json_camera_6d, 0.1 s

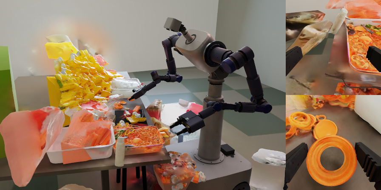R -99 25 2280, -77 47 42, 29 -33 90, 59. L 181 196 1495, -88 45 -16, -32 -32 89, 82. Camera 861, 0 -94 -34
{"right": {"position": [-0.099, 0.025, 2.280], "rotation": [-0.564, -0.817, -0.118, 0.291, -0.331, 0.898], "gripper": 0.059}, "left": {"position": [0.181, 0.196, 1.495], "rotation": [-0.349, -0.837, -0.421, -0.320, -0.316, 0.893], "gripper": 0.082}}

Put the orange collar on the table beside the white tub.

{"right": {"position": [-0.092, 0.027, 2.308], "rotation": [-0.531, -0.846, -0.041, 0.428, -0.310, 0.849], "gripper": 0.052}, "left": {"position": [0.182, 0.196, 1.495], "rotation": [-0.350, -0.837, -0.421, -0.322, -0.315, 0.893], "gripper": 0.082}}
